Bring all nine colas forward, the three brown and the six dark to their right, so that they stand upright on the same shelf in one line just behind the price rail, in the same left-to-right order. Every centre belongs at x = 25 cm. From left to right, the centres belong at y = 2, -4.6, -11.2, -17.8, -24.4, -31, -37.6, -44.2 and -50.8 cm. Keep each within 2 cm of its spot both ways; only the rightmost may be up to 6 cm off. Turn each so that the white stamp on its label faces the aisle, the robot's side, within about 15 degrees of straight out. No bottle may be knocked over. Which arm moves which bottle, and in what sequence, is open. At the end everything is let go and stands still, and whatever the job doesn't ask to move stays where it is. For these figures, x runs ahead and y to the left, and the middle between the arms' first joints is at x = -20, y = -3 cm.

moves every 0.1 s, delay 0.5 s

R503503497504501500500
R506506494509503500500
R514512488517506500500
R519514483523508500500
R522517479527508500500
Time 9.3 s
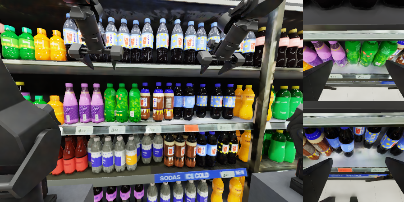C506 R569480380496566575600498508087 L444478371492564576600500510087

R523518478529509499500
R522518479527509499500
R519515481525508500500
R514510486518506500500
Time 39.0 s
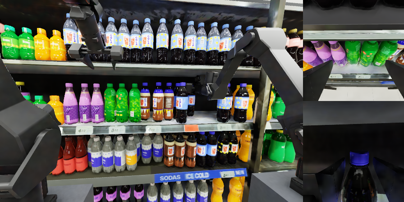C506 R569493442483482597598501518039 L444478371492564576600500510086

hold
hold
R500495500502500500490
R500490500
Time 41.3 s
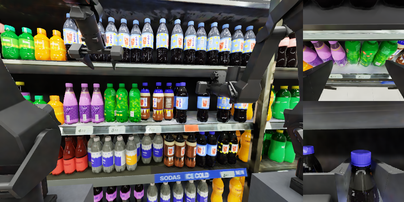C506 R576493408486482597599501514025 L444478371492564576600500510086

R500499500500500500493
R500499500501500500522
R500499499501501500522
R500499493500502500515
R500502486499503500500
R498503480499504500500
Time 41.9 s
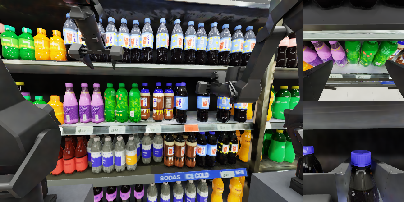C506 R576493408486482597599501514025 L444478371492564576600500510086

R494502478500504500500
R481502479498504500500
R470501480496504501500
R455502483493503501500
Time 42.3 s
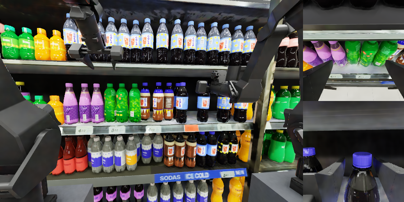C506 R575492406487481597599501513046 L444478371492564576600500510086

R446503486491502501500
R450502491493501500500
R458500494496501500500
R472499496
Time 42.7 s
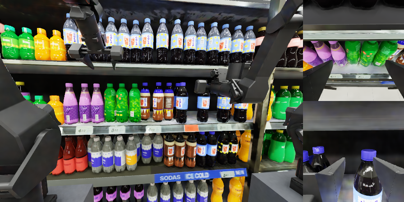C506 R570492397492483598600501508046 L444478371492564576600500510086

R480501497
R492502500
R497501500
hold
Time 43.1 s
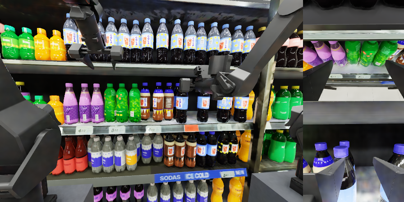C506 R550493392494492600600501506046 L444478371492564576600500510086

hold
hold
R500501512500502500500
R499501523500503500500
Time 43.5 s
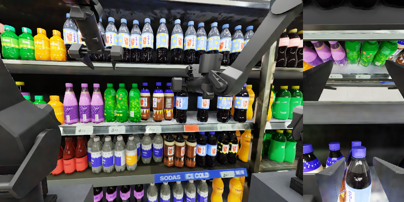C506 R543492391495493600600501506046 L444478371492564576600500510086

R498499525500503500500
R497499522500503500500
R498500513500502500473
R499500506500500500473
R500500501500500500485
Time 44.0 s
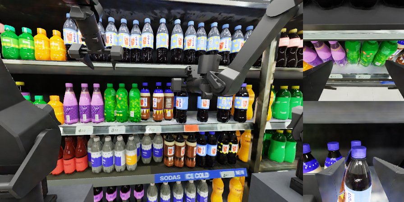C506 R543493394496493600600500504046 L444478371492564576600500510086

R500500501500500500493
R500500500500500500493
R500500500500500500493
hold
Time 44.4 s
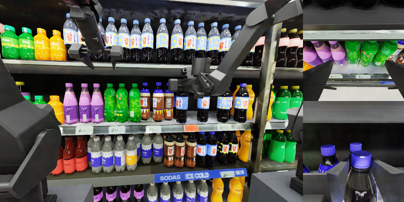C506 R542493402499493600600501501030 L444478371492564576600500510086

R500497500501500500490
R500492500
R506494502501497500490
R512496502502494500504
R521496506502488500500
R527496510502483499500
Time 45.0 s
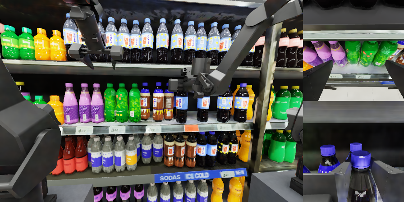C506 R542493402499493600600501501026 L444478371492564576600500510086

R527496513501482499490
R523496513501484498490
R515495511501489499504
R510496507501492500500
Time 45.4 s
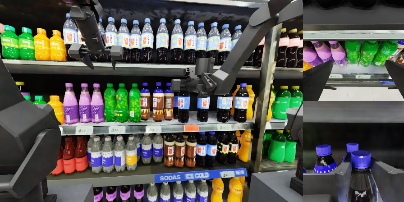C506 R546493403493493600600500507025 L444478371492564576600500510086

R505500503501496500500
R502504502500498499490
R500503501
hold
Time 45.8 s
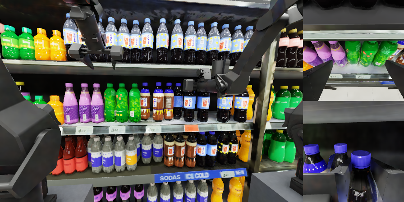C506 R556493408472494596596501529025 L444478371492564576600500510086

R500500500500500500504
hold
R501500500500501500522
R501501499500501500522
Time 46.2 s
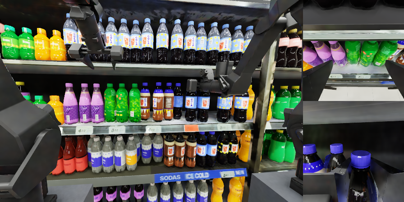C506 R558493409466493594594501534025 L444478371492564576600500510086

R502501492500503500515
R503500485500504501500
R499500478500505501500
R495501475500506501500
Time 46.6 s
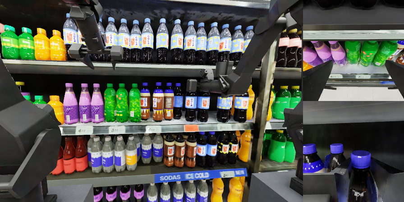C506 R558493409466493594594501534029 L444478371492564576600500510086

R481501479500505501500
R469499484500503501500
R450499490
R437500494499500501500
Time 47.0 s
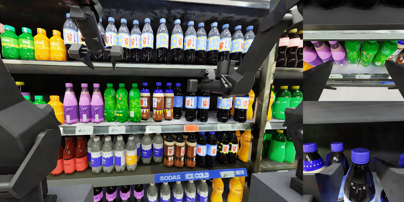C506 R559493405471493595596501530046 L444478371492564576600500510086

R432499496
R433499497500499501500
R444500498
R453499498500499501500
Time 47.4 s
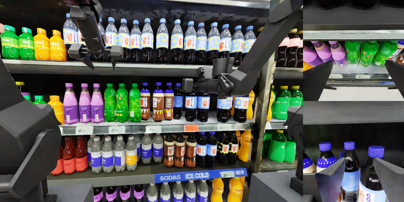C506 R549493398476493597597501524046 L444478371492564576600500510086

R468499499
R478499500
R490500500
R497500500
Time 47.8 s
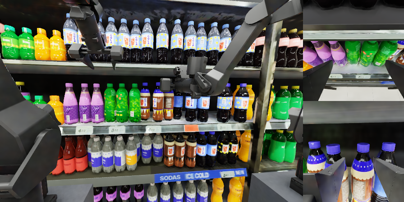C506 R523493396475493597597500525046 L444478371492564576600500510086

hold
hold
hold
hold
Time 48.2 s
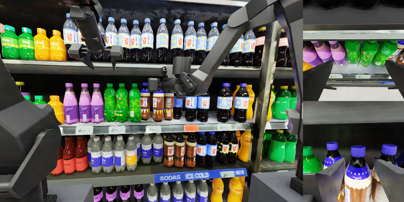C506 R511493396474493596597501526046 L444478371492564576600500510086

R499500506
R499500512499502500500
R497499520
R495499523500502500500
R496499519
R496499512500501500500
R497500506500501500472
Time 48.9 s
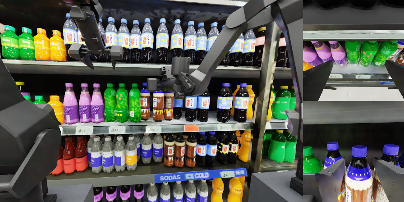C506 R510493397475493597597500525046 L444478371492564576600500510086

R498500503500501500472
R499500501500500500485
R500500500500500500493
R500500500500500501493
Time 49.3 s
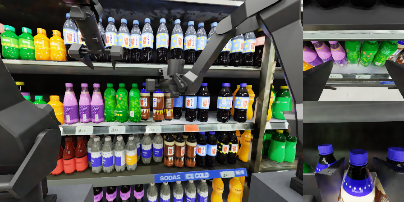C506 R509493405478493597597500522046 L444478371492564576600500510086

R500501500500500500493
R500496500501500500490
R500492500502499500490
R498492501502491501490
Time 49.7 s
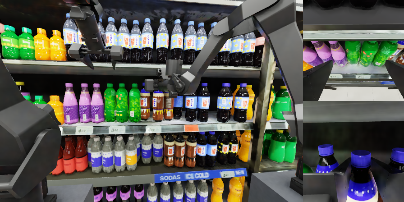C506 R508493406478493597598500522026 L444478371492564576600500510086

R496494502502484500490
R496495502502473499490
R497495503502466499490
R499495503502472500490
R499495502502481500490
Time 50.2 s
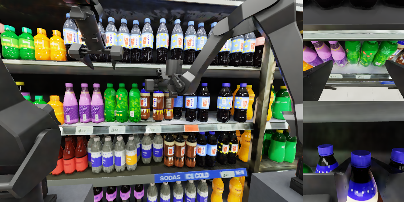C506 R508493406476493597597500524026 L444478371492564576600500510086

R499500501501491500490
R499504500500496499490
R500502500
hold
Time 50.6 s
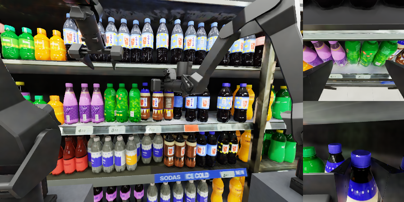C506 R507493408443494582582500557026 L444478371492564576600500510086

hold
hold
R500500500500500500522
R500500500500500500522
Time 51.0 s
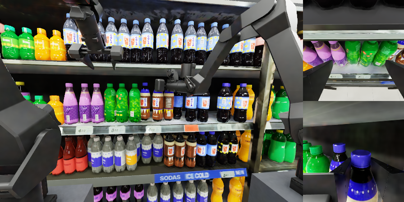C506 R507493408433493574574501567026 L444478371492564576600500510086

R504500495500505500516
R509501491499509501500
R510501485499516501500
R510500481499521501500
R499500480499523501500
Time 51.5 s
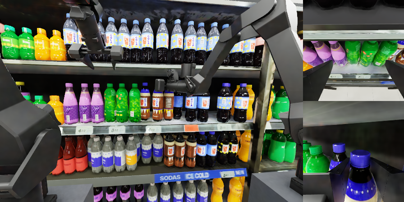C506 R507493408434493574575501567040 L444478371492564576600500510086

R488501482499523501500
R475500488500515501500
R468499494500507501500
R466498506
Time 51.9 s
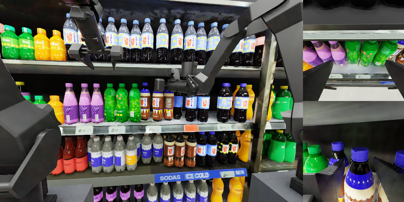C506 R510493404446494584584501555046 L444478371492564576600500510086

R466499514500499500500
R476499516
R482499511
R491499506
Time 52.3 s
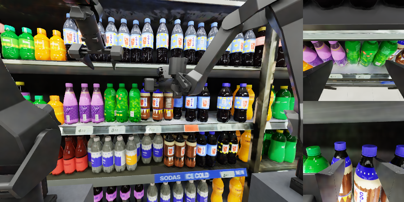C506 R504493397469493595595500532046 L444478371492564576600500510086

R497500502
hold
hold
hold
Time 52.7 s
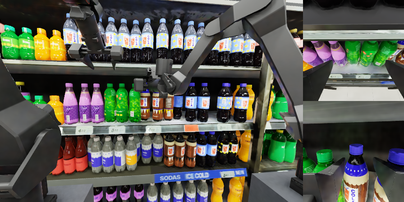C506 R492493402468493595595500532046 L444478371492564576600500510086

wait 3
R499500506
R498500513500501500500
R495499519500502500500
R494499523
R494499518500502500500
R495499513
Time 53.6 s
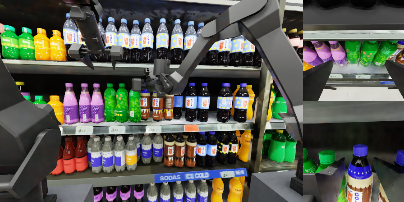C506 R491493403468493595595500532046 L444478371492564576600500510086

R496499506500500501473
R498499503500500500473
R499500501500500500485
R500499501500500500493
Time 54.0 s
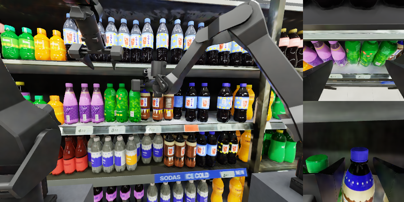C506 R489493411470494595595500530046 L444478371492564576600500510086

R500499500500500500493
R500500501500500500493
R500495501501500501490
R499490500502499501490
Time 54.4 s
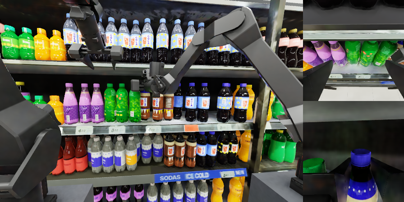C506 R488494413471494596596500529026 L444478371492564576600500510086

R503492496502497500490
R507493493502494500490
R508495487502489501490
R506495482501485501490
R504495477501482500490
R502495474502481500490
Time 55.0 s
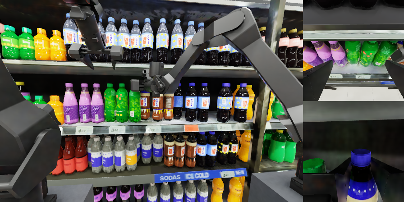C506 R488493413470494595596500530026 L444478371492564576600500510086

R501495479502483500490
R501495485502486500490
R500499492501492500490
R500504496499497500490
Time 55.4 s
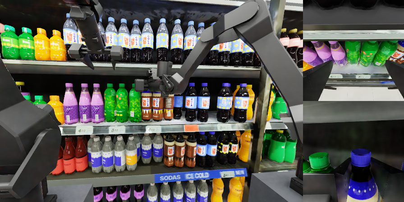C506 R490493408455494589590500545026 L444478371492564576600500510086

hold
hold
hold
hold
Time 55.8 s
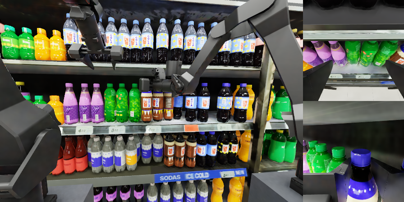C506 R491493400437494577578500563026 L444478371492564576600500510086

hold
hold
hold
R500499500501500500522
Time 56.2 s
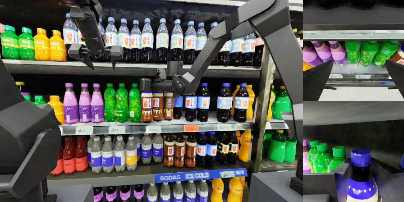C506 R491494400437494577577501564025 L444478371492564576600500510086

R500499500501500500522
R507500495500503500516
R513502489499506500500
R522502487499512500500
R528502488500516500500
R532502498500521501500
R533501508499525501500
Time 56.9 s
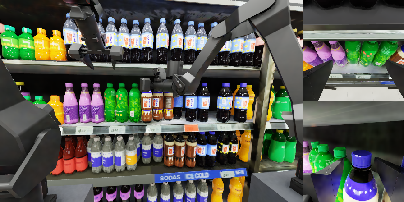C506 R491493399436493577577501564048 L444478371492564576600500510086

R525500510499521501500
R517500508500515500500
R507501505500507500500
R503501502
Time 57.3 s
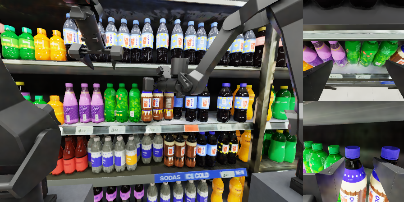C506 R500493395451493587587501550045 L444478371492564576600500510086

hold
hold
hold
R500500507
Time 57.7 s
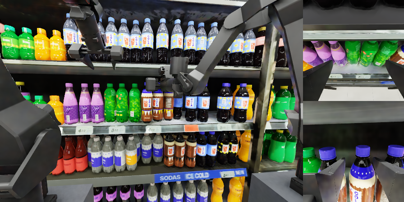C506 R509493398474493596597501526045 L444478371492564576600500510086

R500500513500502499500
R499500520500503500500
R497500524500503500500
R496500519
R496501512
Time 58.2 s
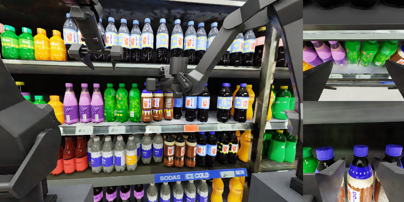C506 R509493398475493597597501525045 L444478371492564576600500510086

R498501506500501500473
R499501504500501499473
R500500502500500500485
R500500501500500500493
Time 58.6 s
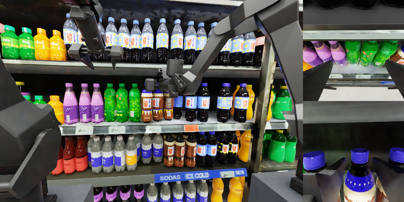C506 R509493406478493597598501522045 L444478371492564576600500510086

R500501501500500500493
R501501501500501500493
hold
R500496500501500500490
